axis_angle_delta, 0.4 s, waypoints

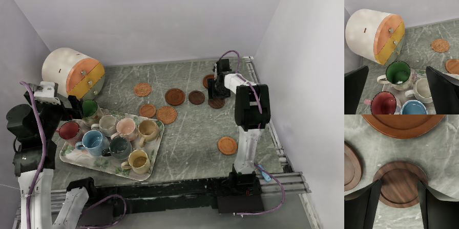R 462 -301 23, 42 0 -91, 2 -100 0, 57. L 282 314 342, 99 -8 -14, -10 -98 -14, 92. Camera -140 -40 909, 50 -2 -87, -7 -100 -2

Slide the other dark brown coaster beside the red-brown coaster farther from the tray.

right position: 0.3 -0.8 -1.2; rotation: -0.04 0.92 -0.40 3.2; gripper: 5.7
left position: 0.0 0.0 0.0; rotation: 0.01 -0.71 -0.70 0.1
